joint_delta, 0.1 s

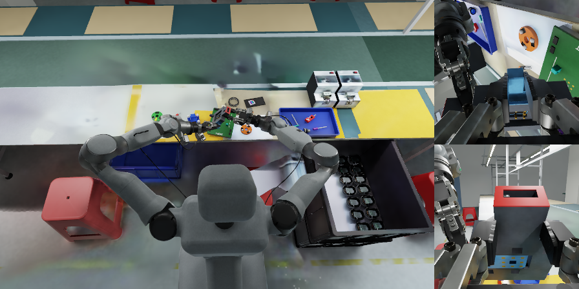R joints -161 -45 101 69 103 33 -58, 591 -30 221, 21 96 17, 98 -21 -1, 40. L joints 119 46 -67 -103 12 -20 -10, 535 9 172, 35 -80 -49, 8 54 -84, 15. Camera -160 26 1257, 47 -1 -88, -2 -100 0

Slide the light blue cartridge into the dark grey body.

R498493501501499502488487 L502507494518493498498485
